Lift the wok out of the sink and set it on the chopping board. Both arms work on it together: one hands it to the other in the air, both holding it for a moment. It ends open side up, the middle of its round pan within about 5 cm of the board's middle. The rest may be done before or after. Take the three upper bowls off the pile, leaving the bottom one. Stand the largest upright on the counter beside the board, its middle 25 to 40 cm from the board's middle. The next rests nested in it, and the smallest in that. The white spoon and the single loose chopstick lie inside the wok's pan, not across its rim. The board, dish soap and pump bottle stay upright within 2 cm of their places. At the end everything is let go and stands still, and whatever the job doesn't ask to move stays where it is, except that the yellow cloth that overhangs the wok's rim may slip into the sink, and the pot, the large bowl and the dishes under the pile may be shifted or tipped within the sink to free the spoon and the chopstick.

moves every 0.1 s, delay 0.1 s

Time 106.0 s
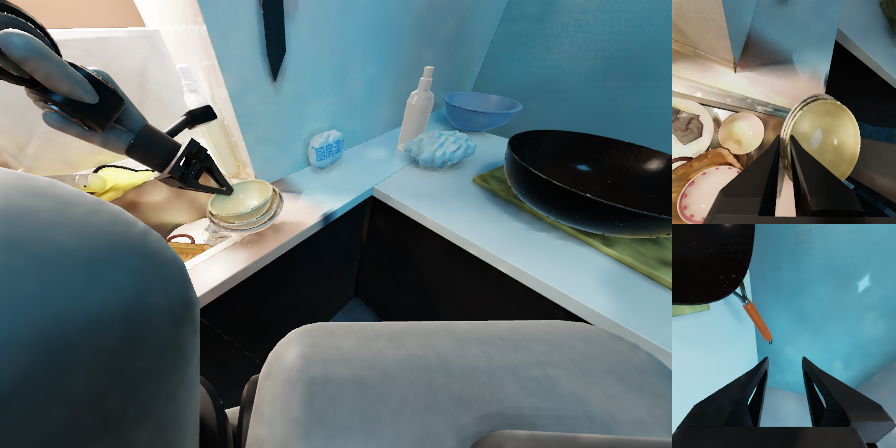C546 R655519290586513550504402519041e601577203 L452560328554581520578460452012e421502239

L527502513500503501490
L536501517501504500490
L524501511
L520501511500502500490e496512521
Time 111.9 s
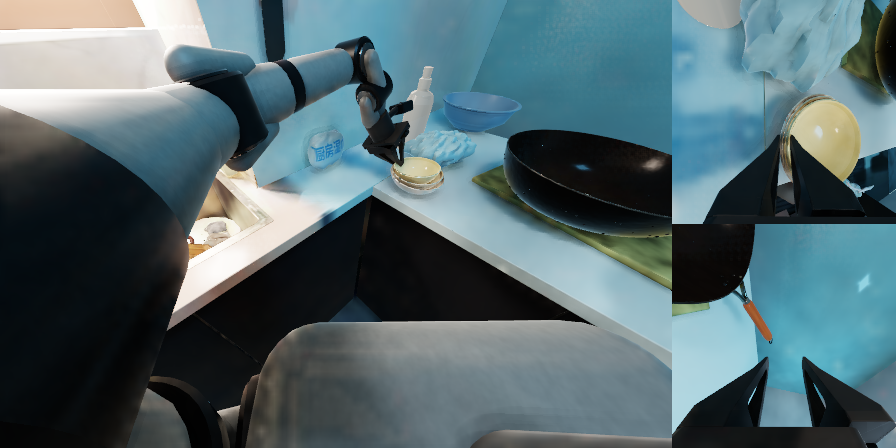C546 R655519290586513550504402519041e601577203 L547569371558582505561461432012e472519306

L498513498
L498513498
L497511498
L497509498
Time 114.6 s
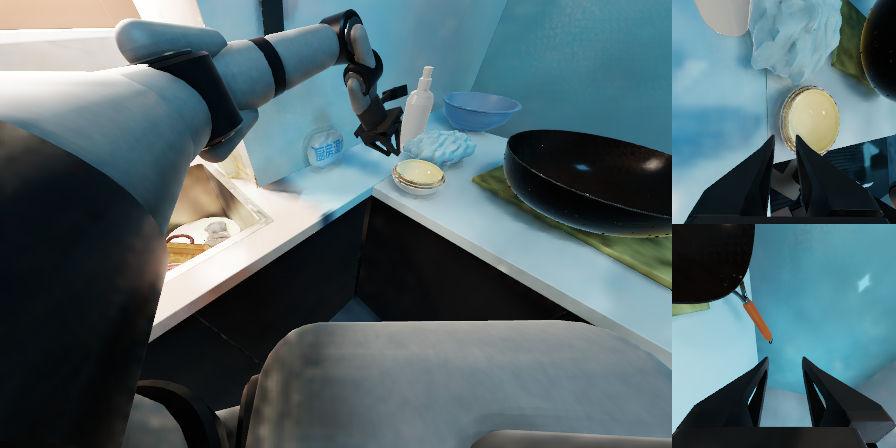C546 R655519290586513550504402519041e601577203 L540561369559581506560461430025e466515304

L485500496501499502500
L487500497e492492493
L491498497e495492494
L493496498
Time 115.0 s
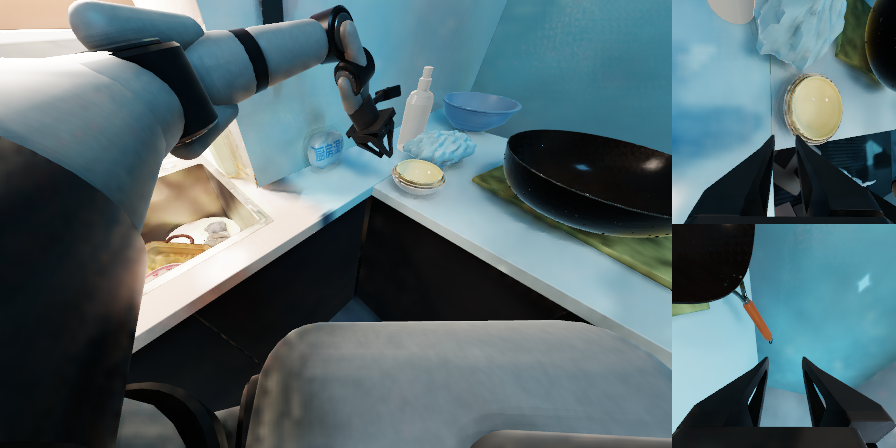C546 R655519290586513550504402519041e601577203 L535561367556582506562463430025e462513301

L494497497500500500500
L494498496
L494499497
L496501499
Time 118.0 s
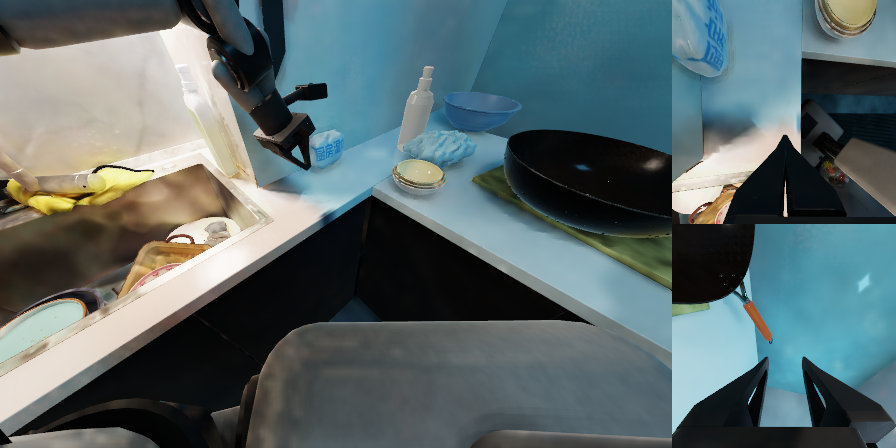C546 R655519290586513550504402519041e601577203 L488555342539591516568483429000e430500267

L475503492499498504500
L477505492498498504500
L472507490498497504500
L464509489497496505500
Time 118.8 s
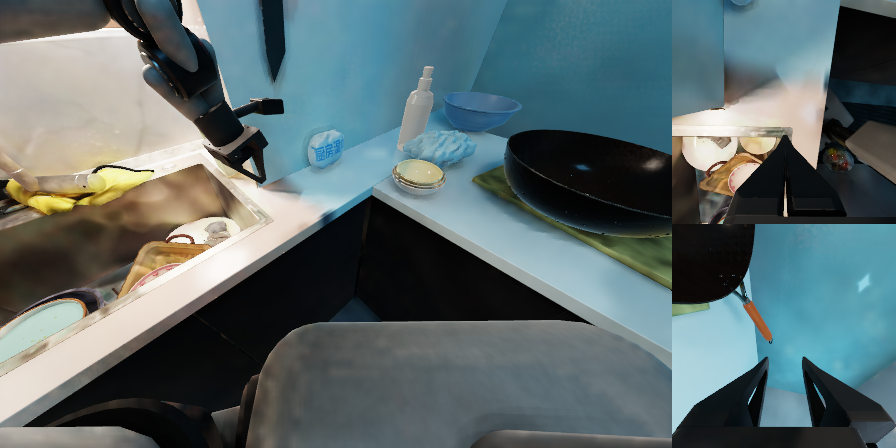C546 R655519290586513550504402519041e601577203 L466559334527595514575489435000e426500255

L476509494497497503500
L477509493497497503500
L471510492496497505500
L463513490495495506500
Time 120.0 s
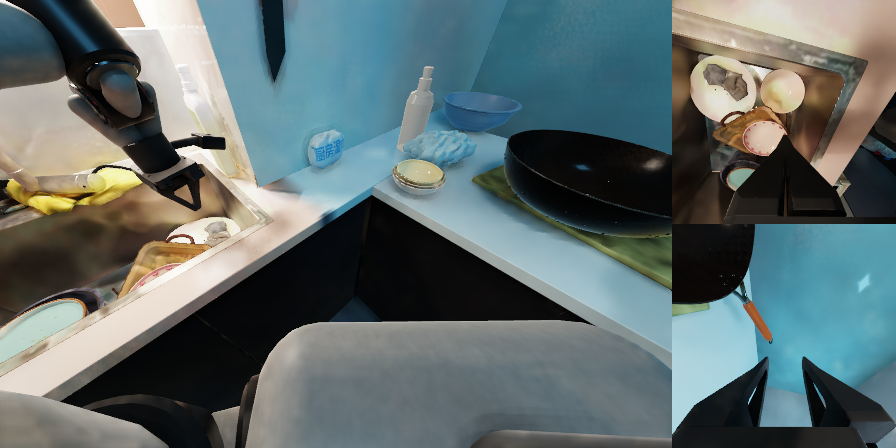C546 R655519290586513550504402519041e601577203 L435568325509600502583494445000e424501246

L475507495498496503500
L476508494497497503500
L469510493496497505500
L462512491496495506500
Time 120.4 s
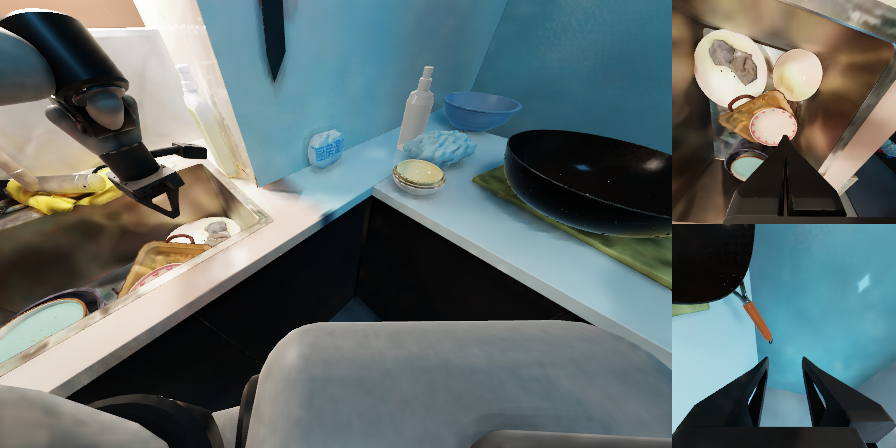C546 R655519290586513550504402519041e601577203 L422571322502600498586498450000e423502245

L476508495498496503500
L477509495498497503500
L470512493497497504500
L463515490495495505500
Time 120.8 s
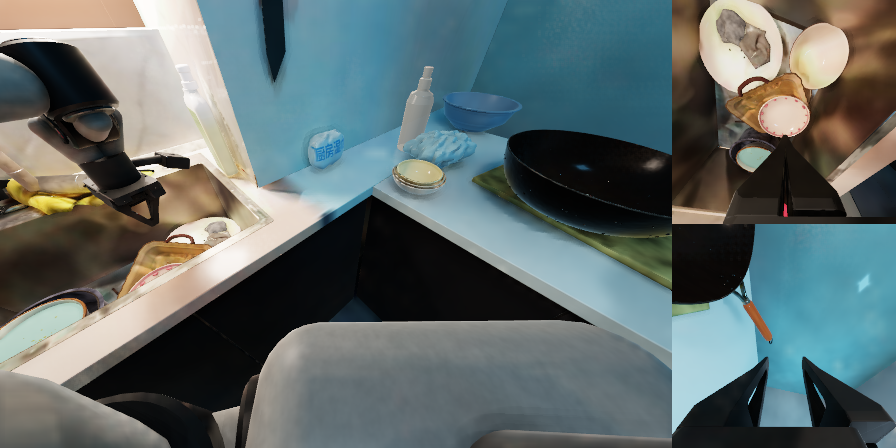C546 R655519290586513550504402519041e601577203 L413574320497600495588501453000e423503244

L475511493497496504500
L478512496497497504500
L472515496497497505500
L464519493496495505500
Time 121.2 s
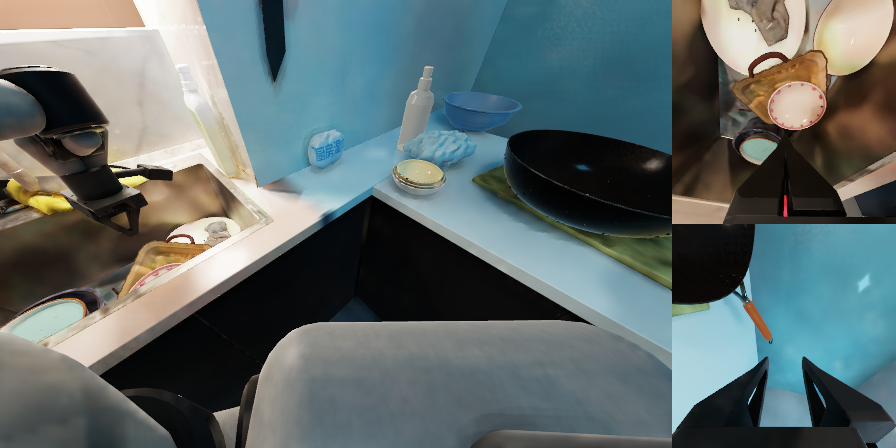C546 R655519290586513550504402519041e601577203 L400578316491599489591504459000e422504246

L478514496497497504500
L478515498497498504500
L474520498496498505500
L467524496496496506500
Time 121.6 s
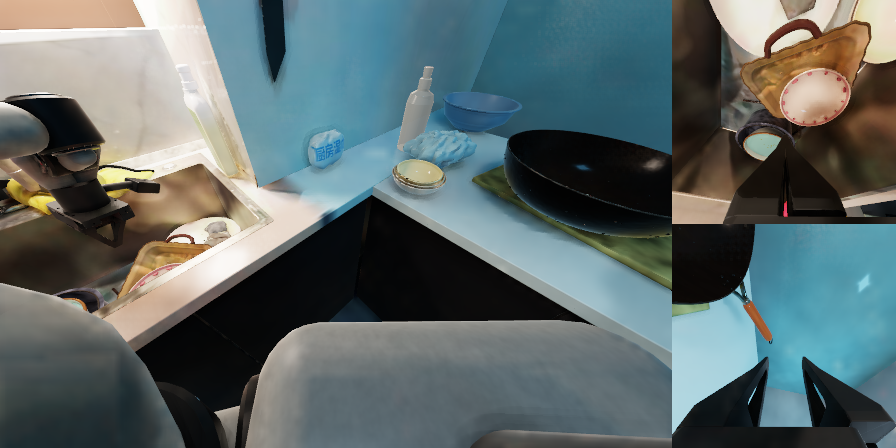C546 R655519290586513550504402519041e601577203 L389584313487598484593506463000e422506249

L479516498497497504500
L481517500498498503500
L476521501497497504500
L471527497496496505500
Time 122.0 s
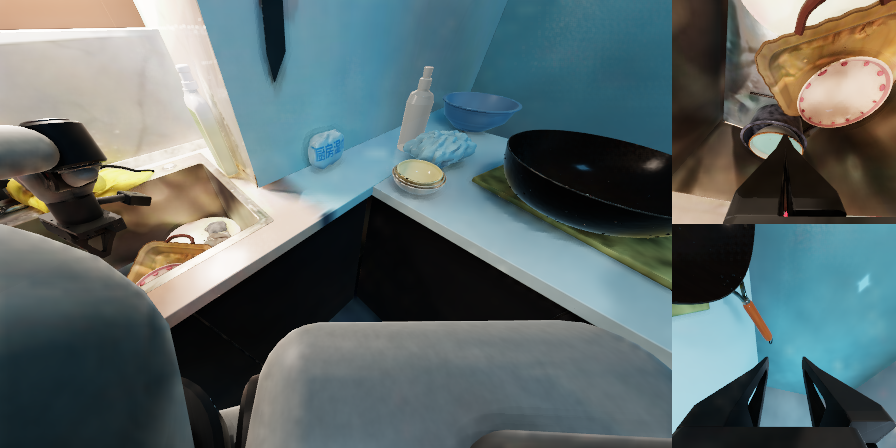C546 R655519290586513550504402519041e601577203 L379591312483596479594510468000e421510254

L482520498497498503500
L483519501497498503500
L476522502497497505500
L474527498496497505500e496525518
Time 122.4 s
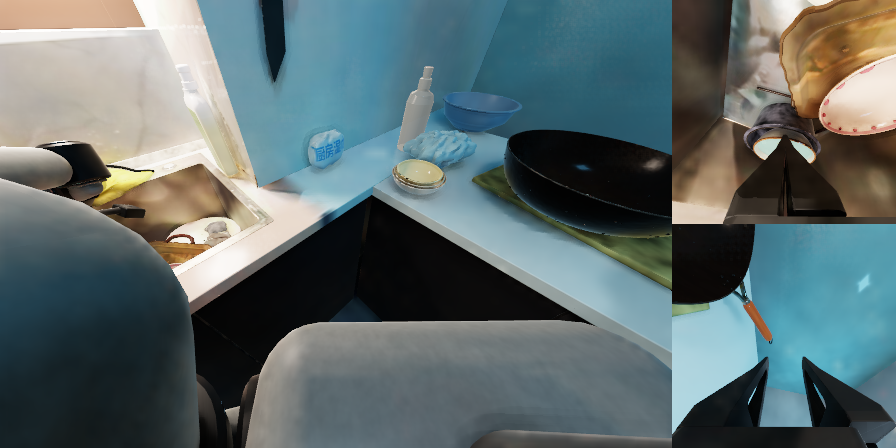C546 R655519290586513550504402519041e601577203 L370598310479594473595513472000e420515260

L483521498497498503500e496520512
L486518496497498502500
L485516496497497502500
L488516500498498502500
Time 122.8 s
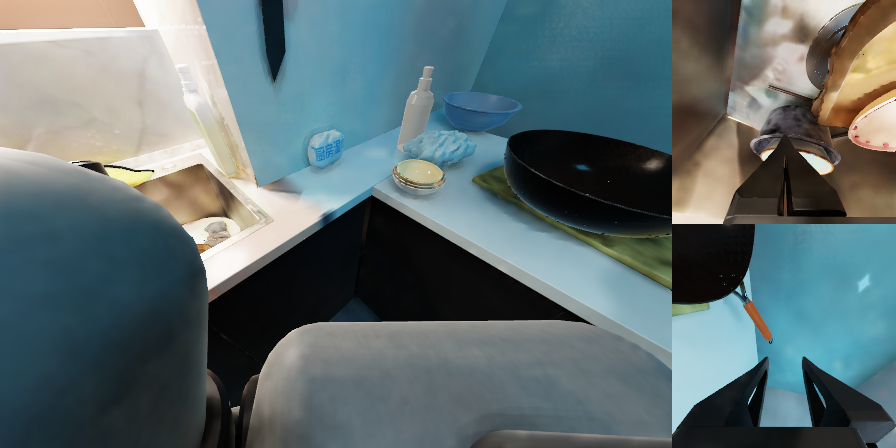C546 R655519290586513550504402519041e601577203 L362605309475592469595517475000e419521265

L492515501
L493512501499500501500
L492509500499499502500
L493508501
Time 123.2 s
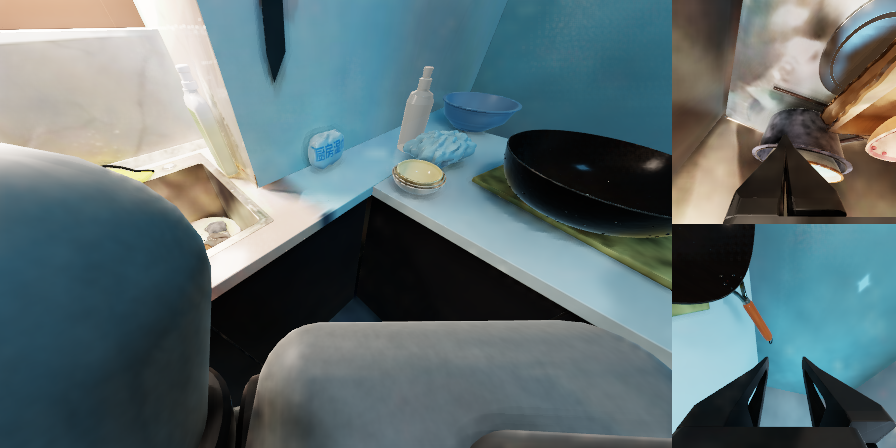C546 R655519290586513550504402519041e601577203 L359609309475591467596517476000e419525268

L494508502499500501500
L494508501499499502500
L495509501
L497507501
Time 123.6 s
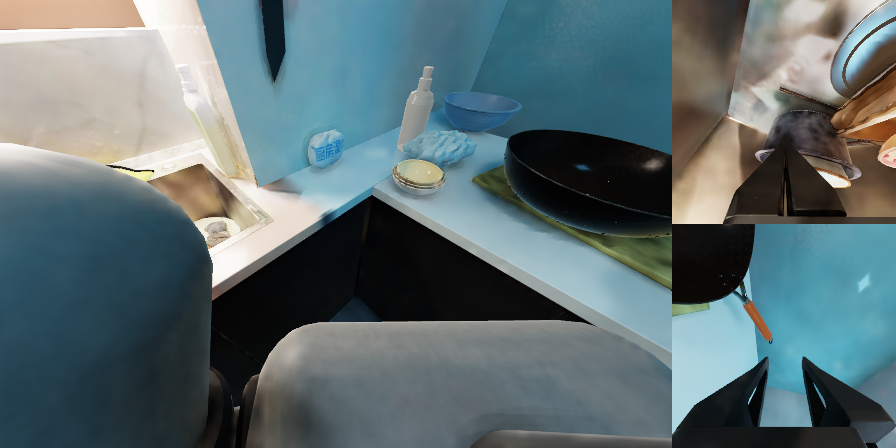C546 R655519290586513550504402519041e601577203 L356611308474590465596519478000e420527270

L498504500
L499502501
L499502501
L499502501
L499502501
L499502501
L499502501
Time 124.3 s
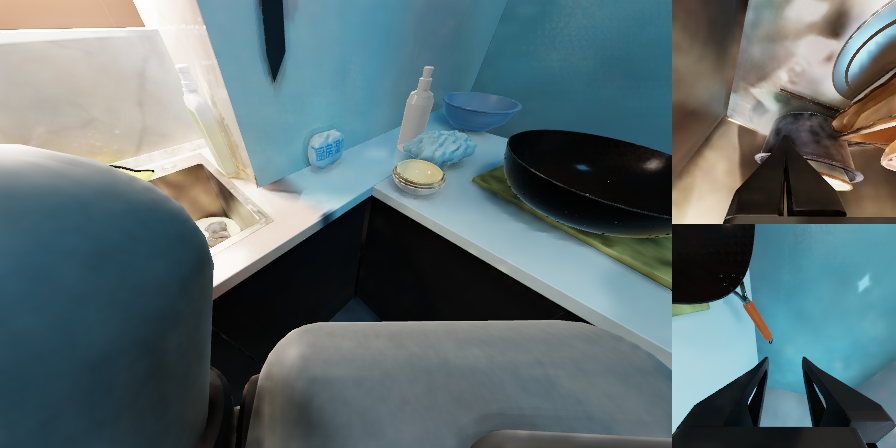C546 R655519290586513550504402519041e601577203 L356612308474590465596519478000e420528271

L500502501
hold
hold
hold
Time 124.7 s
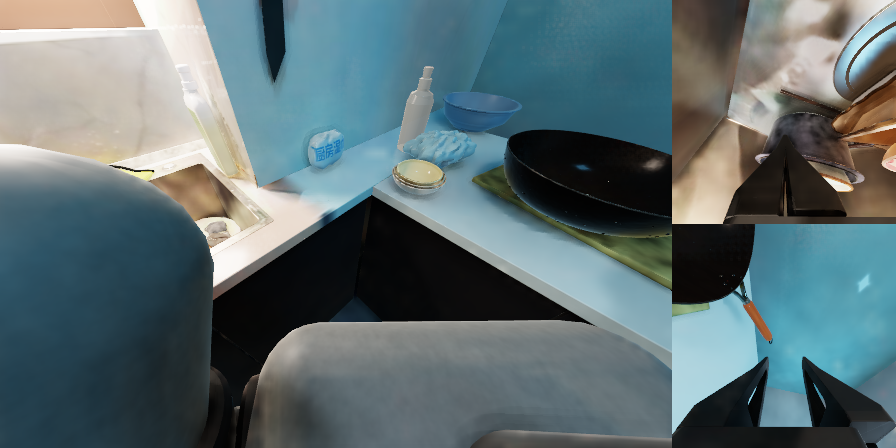C546 R655519290586513550504402519041e601577203 L356612309474590465596519478000e420529271

L500504500
L499507499
L499510499
L499510498
L500509499
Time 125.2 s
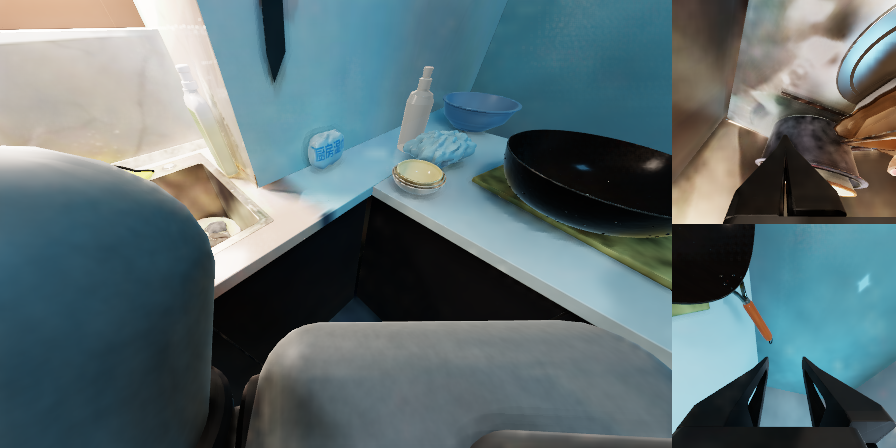C546 R655519290586513550504402519041e601577203 L355614308473590465595520477000e420530272

L501509499
L500509499
L500509499
L500509499
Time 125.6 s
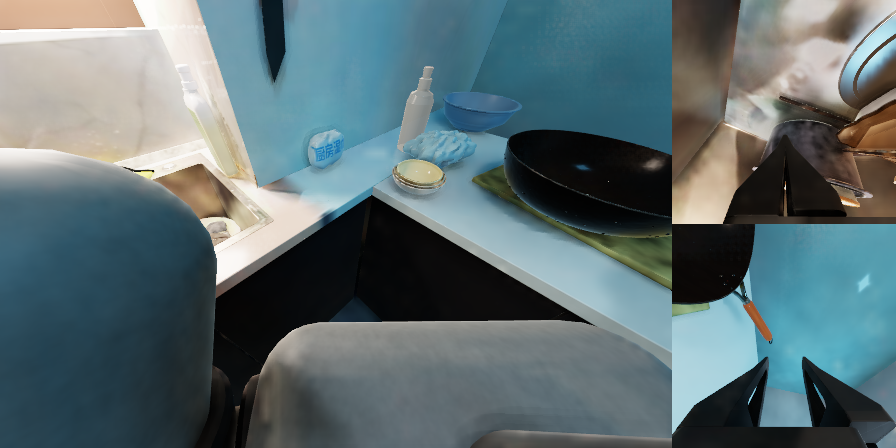C546 R655519290586513550504402519041e601577203 L355617308473590465595520477000e420531272

L500509500
L500509499
L500509499
L500510499
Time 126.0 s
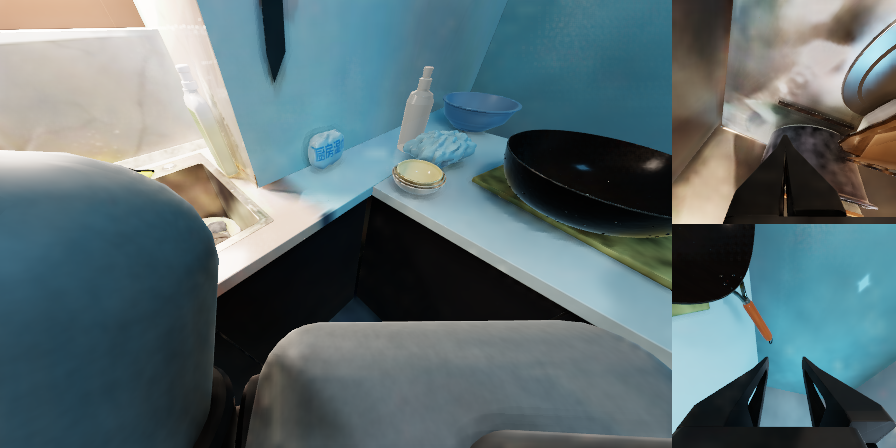C546 R655519290586513550504402519041e601577203 L355620308473590465595520477000e420533273

L500510499
L500510499
L500509499
L500509499
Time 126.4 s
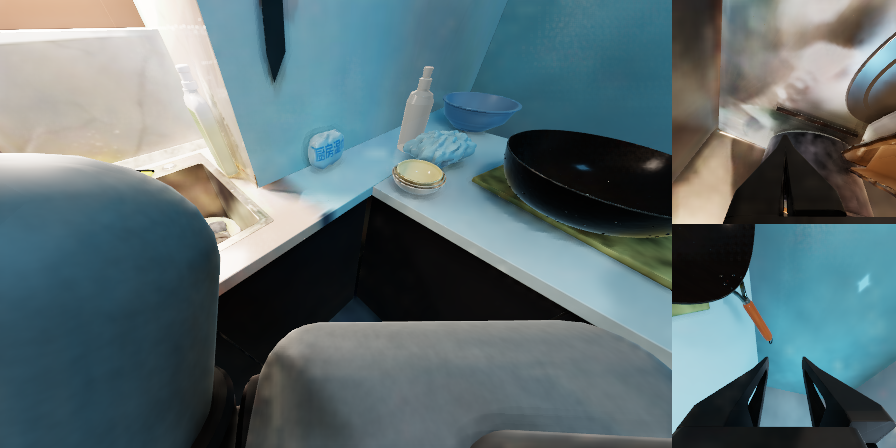C546 R655519290586513550504402519041e601577203 L354623308473590465595520477000e420535274

L500509499
L500509499
L500509499
L500509499
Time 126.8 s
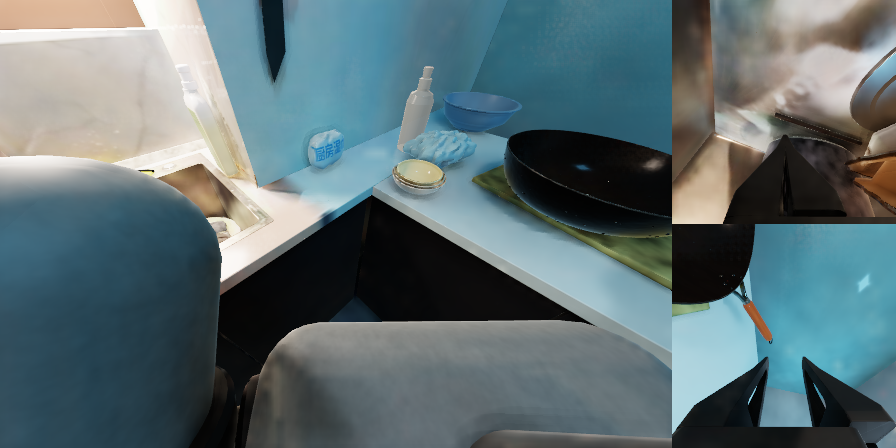C546 R655519290586513550504402519041e601577203 L354626307473590465595520477000e420537274

L500509499
L500508500
L500507500
L500506500
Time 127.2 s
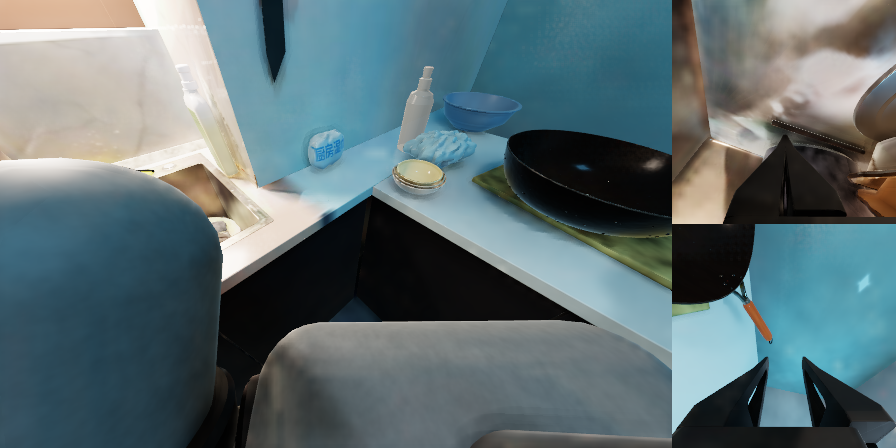C546 R655519290586513550504402519041e601577203 L354629307474590465596519478000e421539275

L499505500
L499505500
L499505499
L500505499
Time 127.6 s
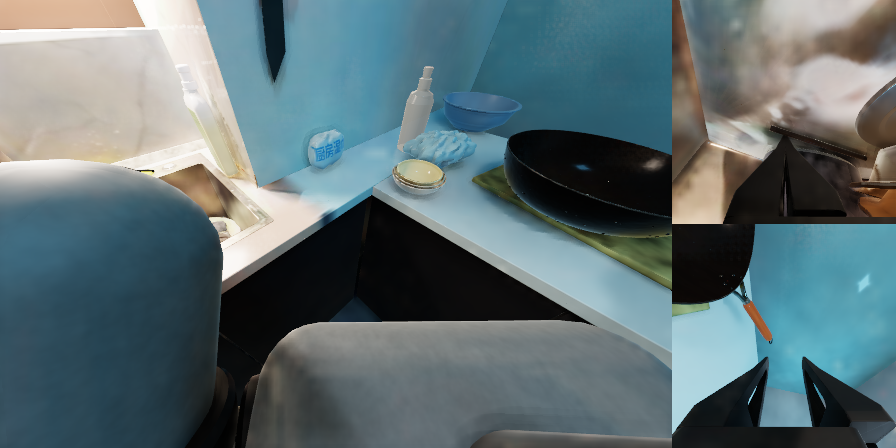C546 R655519290586513550504402519041e601577203 L354630307474590465596519478000e421541276

L500506499
L500507499
L501509499
L501510499
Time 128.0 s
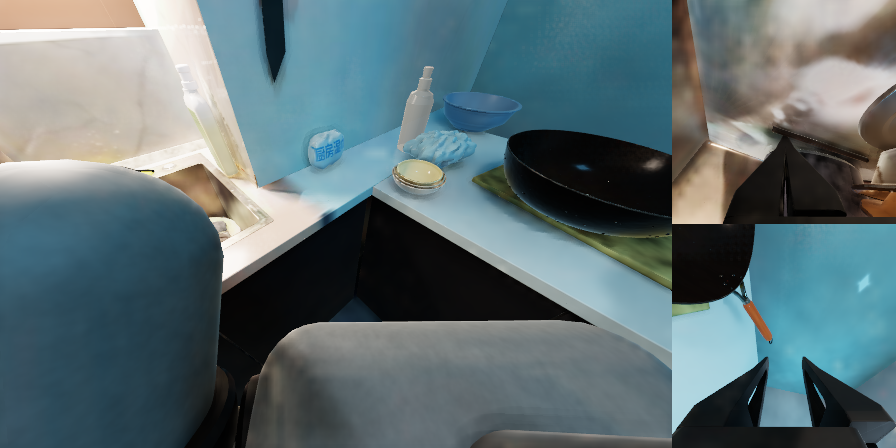C546 R655519290586513550504402519041e601577203 L354630308474590466596520479000e421541276

L502511498
L500500500500500500500
L500500500
hold
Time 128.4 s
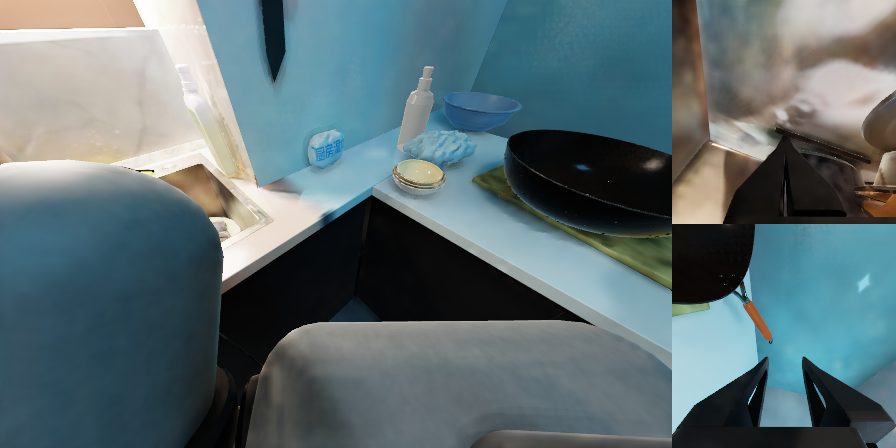C546 R655519290586513550504402519041e601577203 L353630308473590466596521479000e421541276

hold
L503501504504503496500
L505502508508505492500
L508503513511507489500
L507502511512507489500
L508502513515506488500
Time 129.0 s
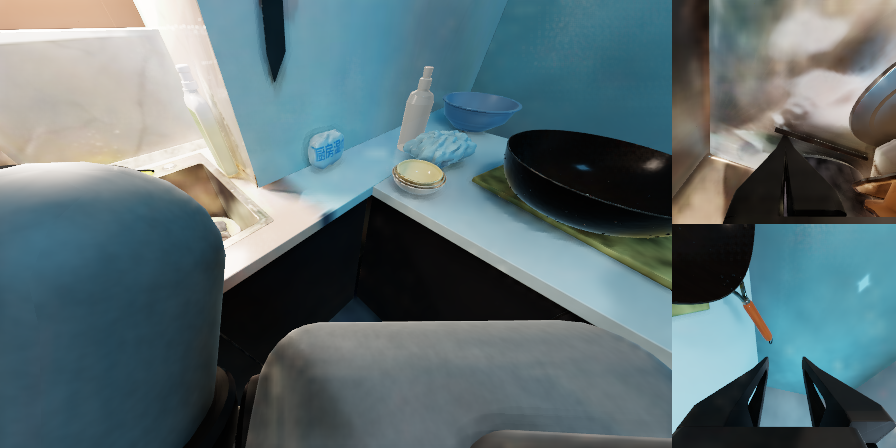C546 R655519290586513550504402519041e601577203 L354630311481596478596513475000e419538272

L508502513516505489500
L507502511515504490500
L507502511514503490500
L508502511513503490500
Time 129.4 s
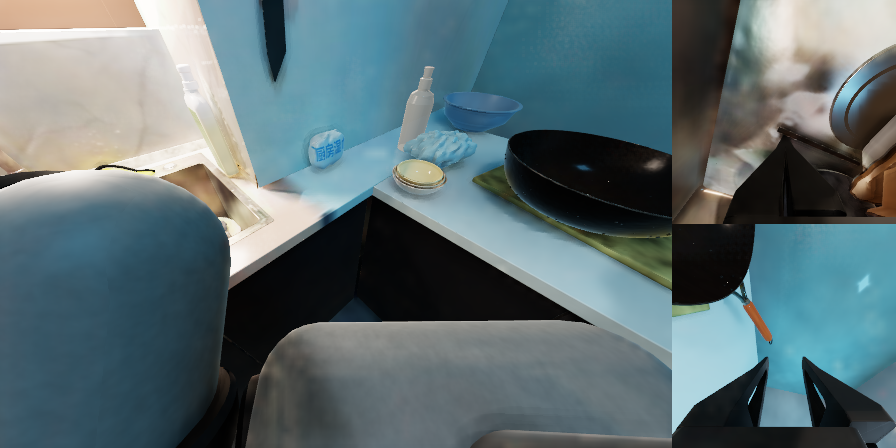C546 R655519290586513550504402519041e601577203 L357631316496600501595504470000e416534265

L508502511513503490500
L505499506510501491500
L502496501507501493500
L496491496503500496500
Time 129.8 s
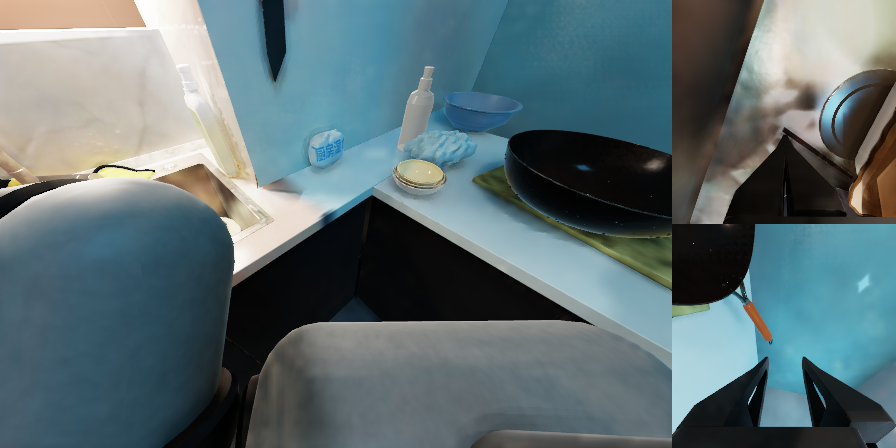C546 R655519290586513550504402519041e601577203 L360631321507598517594499467000e415534263

L491487491
L490489493
L494494496
L499498500
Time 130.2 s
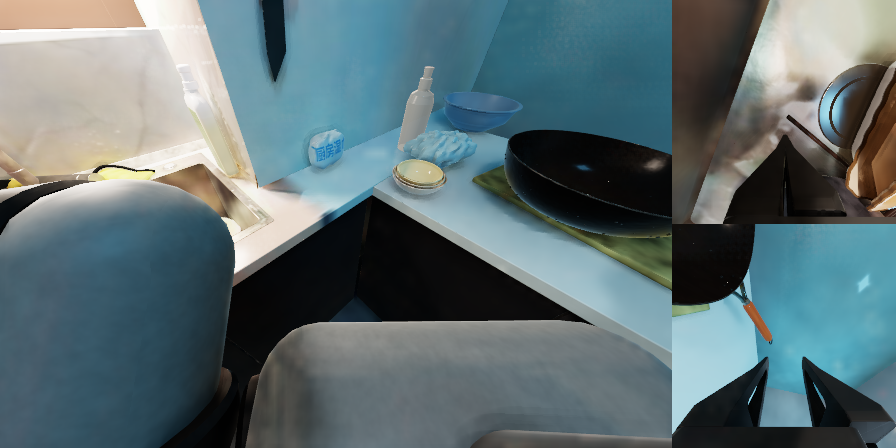C546 R655519290586513550504402519041e601577203 L359628319511598520594496467000e414533262

hold
hold
L503499501500501499538
L506499501500501499538
L506499501501501499528
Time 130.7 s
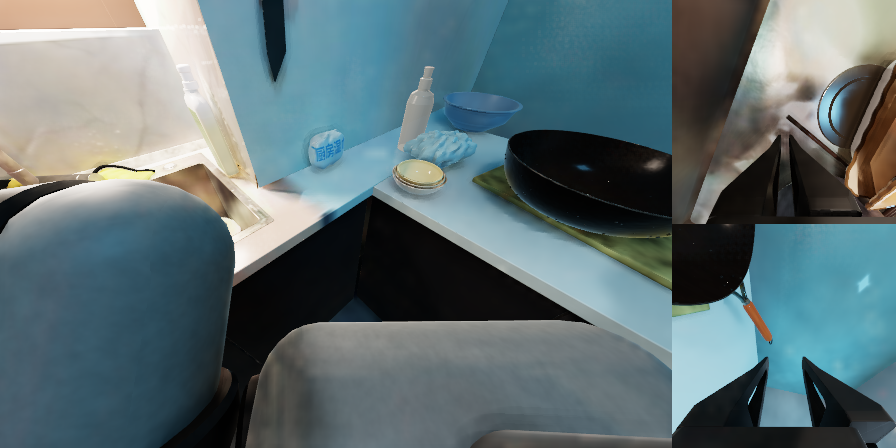C546 R655519290586513550504402519041e601577203 L359628319511597520594496467020e414533262

L507501501501501499508
L507502500
L506501501
L506500502
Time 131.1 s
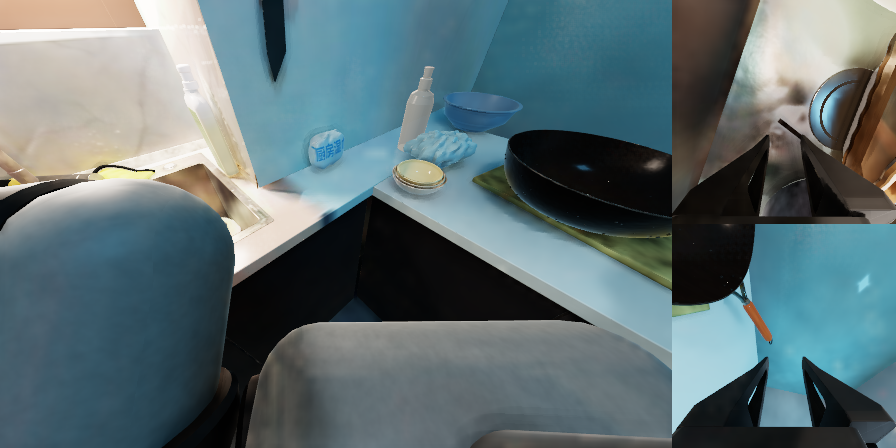C546 R655519290586513550504402519041e601577203 L362628320513597520594495465037e414531261

L505500500500500500500
L505501499
L503504500
L502506501
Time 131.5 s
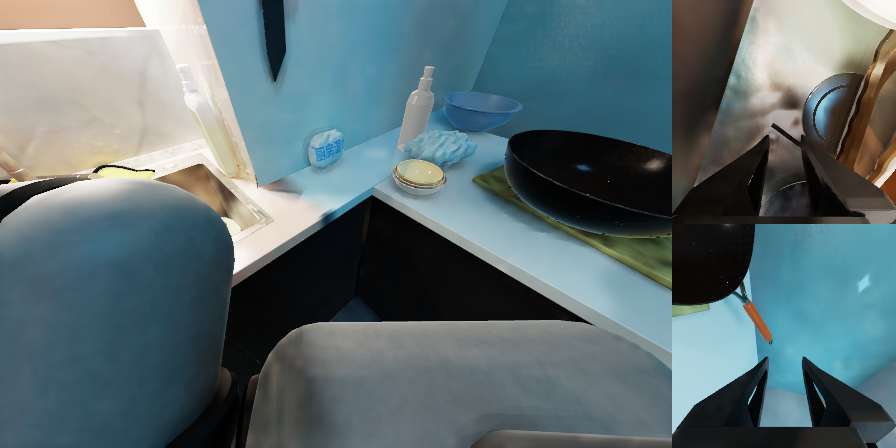C546 R655519290586513550504402519041e601577203 L364628320514597520593494465037e414531260

L502509500
L501507500
L503508500
L501508500
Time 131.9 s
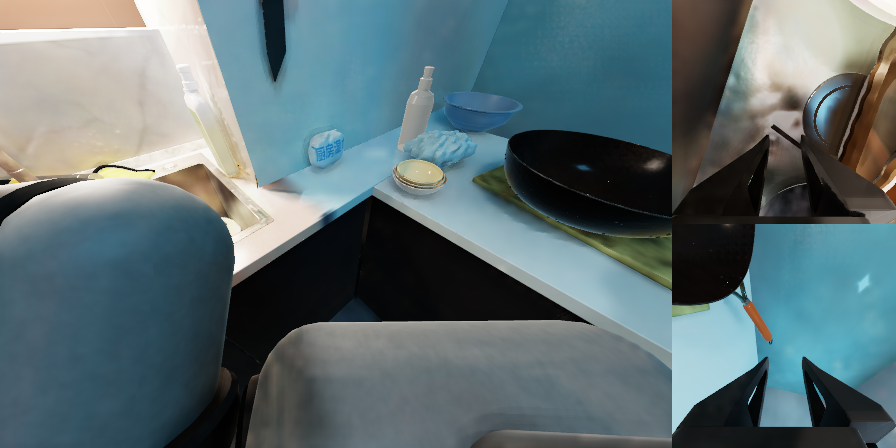C546 R655519290586513550504402519041e601577203 L364629320513597520593495465037e414531260

L500507500
L500508499
L500507500
L500507500
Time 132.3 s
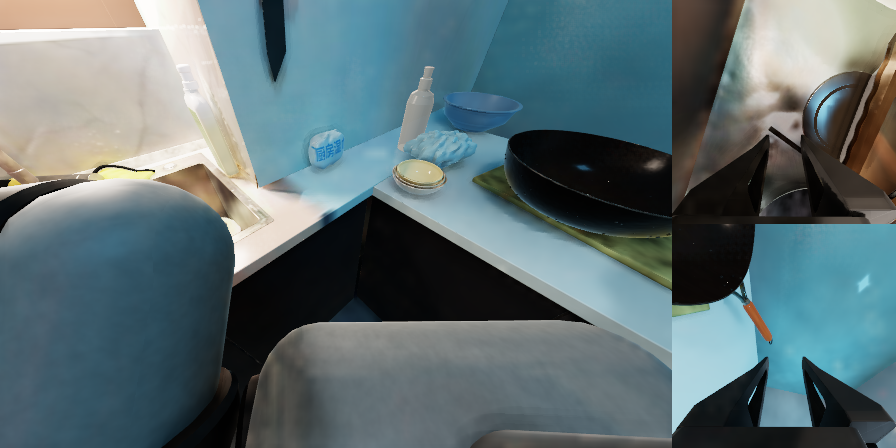C546 R655519290586513550504402519041e601577203 L364630320513597520593494465037e414532261

L501509500
L500500500
L500500500
hold
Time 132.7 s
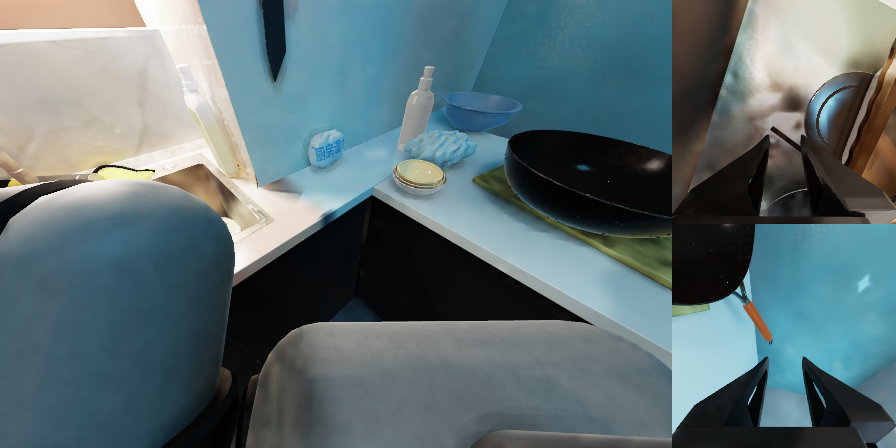C546 R655519290586513550504402519041e601577203 L364630320513597521594495465037e414532261

hold
L501502499500500500495
L501503500500500500495
L501503501500500500493
L500503500500500500493
L501503500500500500493
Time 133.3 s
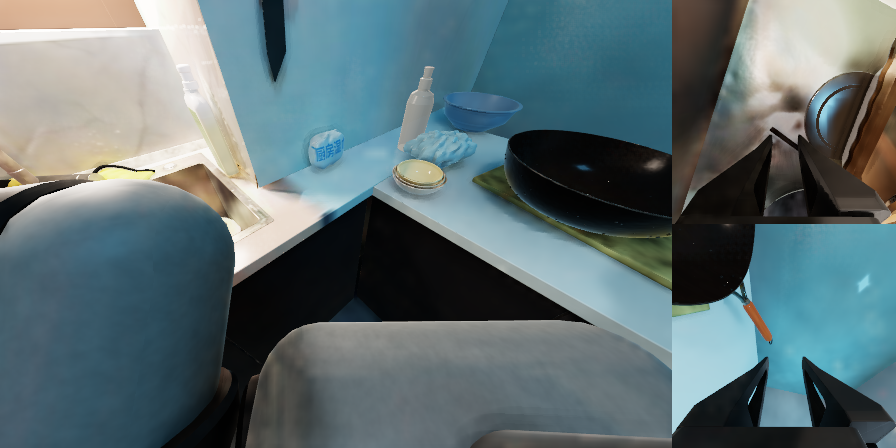C546 R655519290586513550504402519041e601577203 L364630320513597521594495465029e414532261

L501503500500500500493
L501502501500500500493
L500502501500500500493
L500502500500500500493
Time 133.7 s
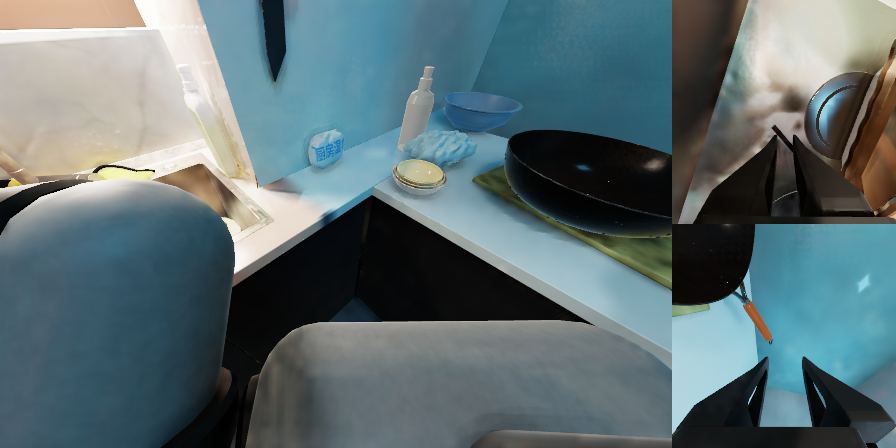C546 R655519290586513550504402519041e601577203 L364630320513597521594495465018e414532261

L500502500500500500493
L500502499500500500494
L500502499500500500494
L499502499500500500495
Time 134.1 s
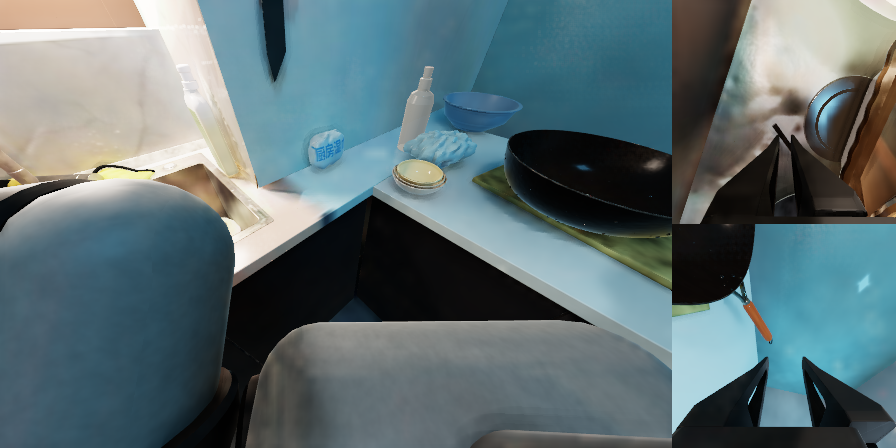C546 R655519290586513550504402519041e601577203 L364630321513597521593495465013e414532261

L499502498500500500495
L499503497499500500495
L499503497499500500495
L500504496499500500495
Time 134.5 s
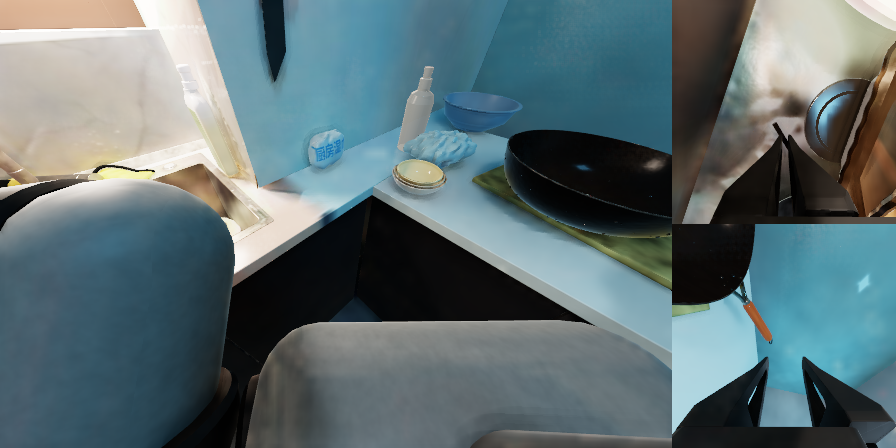C546 R655519290586513550504402519041e601577203 L364629322513597522593496465004e414532261

L501505495
L502505496
L501505496
L501508496
L502509497
L502508497
L502509497
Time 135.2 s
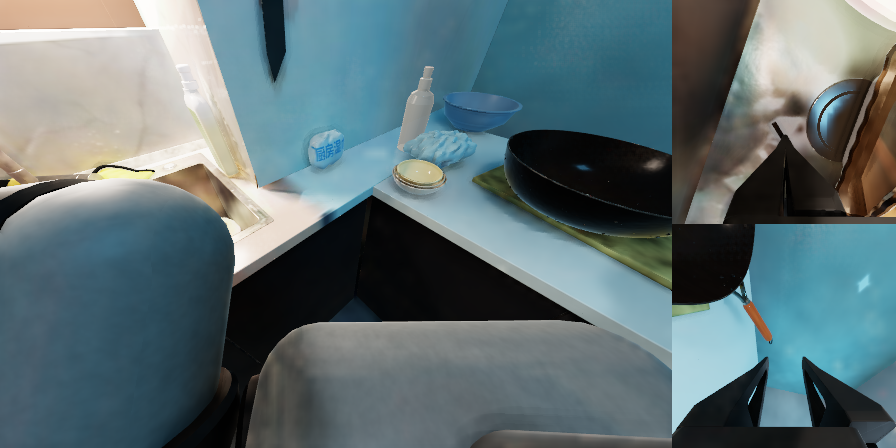C546 R655519290586513550504402519041e601577203 L364629322513597522593496465000e414532261

L503509497
L503509497
L500500500500500500500
hold
L501500500
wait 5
L501497500
L501492500
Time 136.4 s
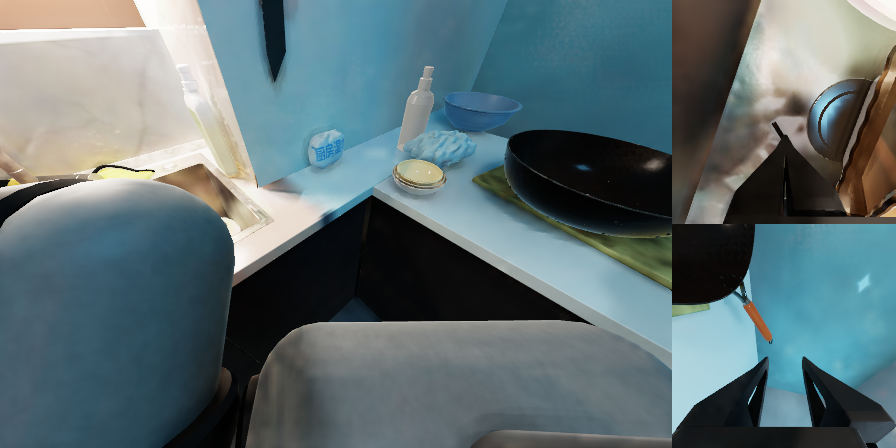C546 R655519290586513550504402519041e601577203 L364629322513597522594496465000e414532261

L500491499499493500500
L498491497498486500500
L497492499498483500500
L498493499498482500500
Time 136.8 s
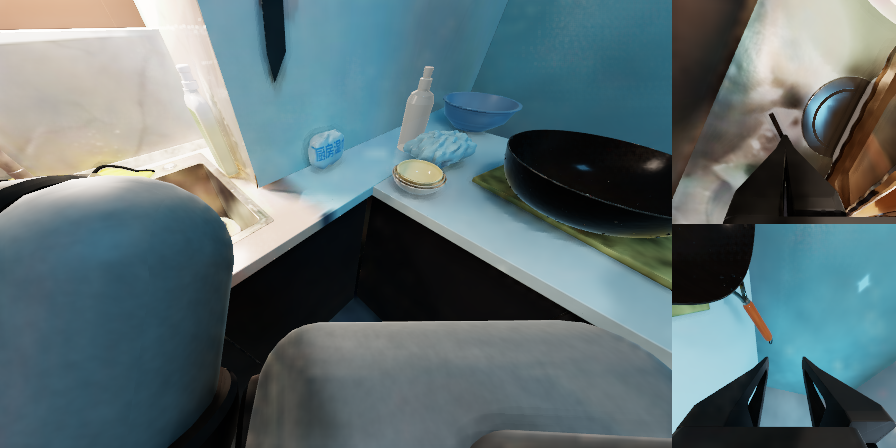C546 R655519290586513550504402519041e601577203 L364628319511598519597493478000e414530260

L499496499498482500500
L500497500498482500500
L501498504500490500500
L499497507502498500500
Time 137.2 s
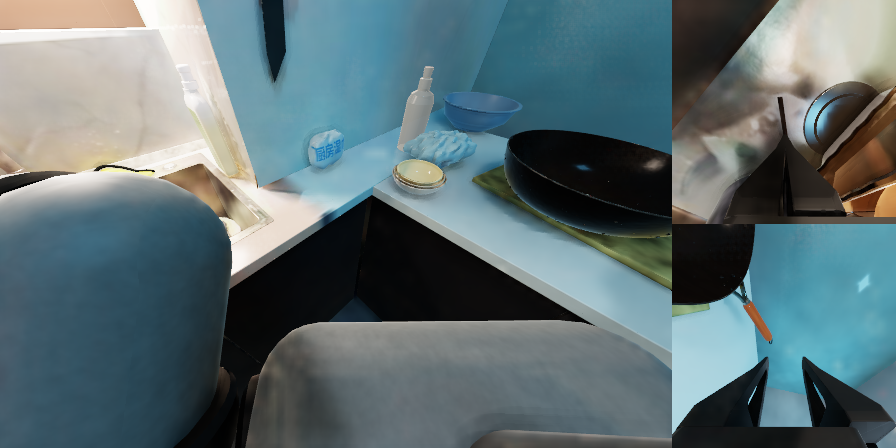C546 R655519290586513550504402519041e601577203 L364628315507599515600493503000e415529261

L496495506
L496496506
L497496506
L497496506
L498497505
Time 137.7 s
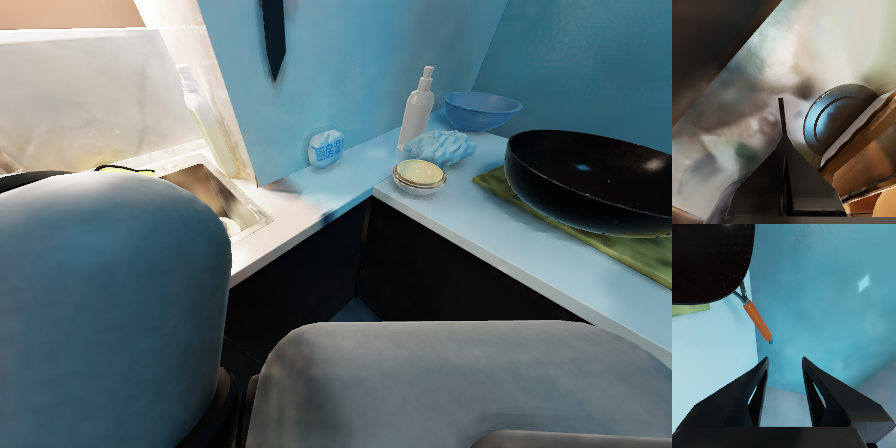C546 R655519290586513550504402519041e601577203 L364628316506599516600493504000e415529261

L499499503
hold
hold
L501503501500500500520
L501506501500500500520
